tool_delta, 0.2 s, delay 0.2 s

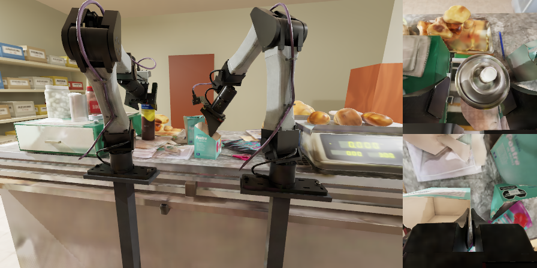R 39 167 753, -54 83 15, 28 1 96, 3. L -253 67 857, 16 43 89, 98 0 -18, 87. Camera 243, 0 22 97, 100 0 0

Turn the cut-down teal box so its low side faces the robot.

R500500500500500500499 L503508436495499502499
